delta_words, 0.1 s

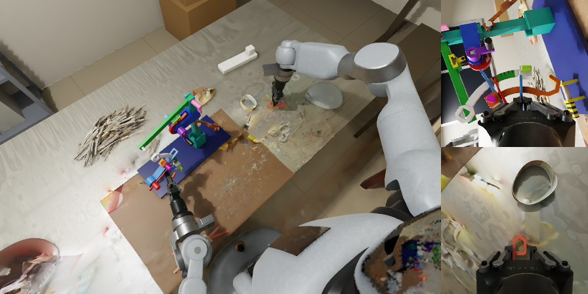R 259 918 683, 1 100 0, -6 0 100, 25. L -194 787 277, -41 18 90, -11 97 -24, 5. Camera 960, 0 90 44, 100 0 0

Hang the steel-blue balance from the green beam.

R right 0 close 25 L left 16 away 2 tipaway 2 ccw 2 tipleft 3 close 5
